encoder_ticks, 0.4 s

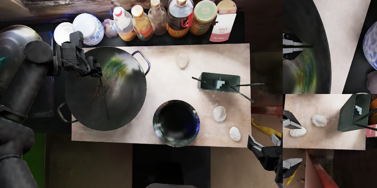R joints 71 -31 -30 -155 -57 55 -21, 162 -311 143, 46 4 -88, 9 -100 0, 68. L joints -54 47 -71 -59 137 65 52, 411 321 64, -13 -13 -98, 24 -97 10, 6. Camera 280 12 871, 5 14 -99, 1 -99 -14
2856,1692,1702,289,1396,2673,1813,68,1439,2588,1241,1381,3601,2785,2642,6

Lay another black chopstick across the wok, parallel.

2856,1692,1702,289,1396,2673,1813,68,1438,2583,1237,1388,3600,2784,2645,20
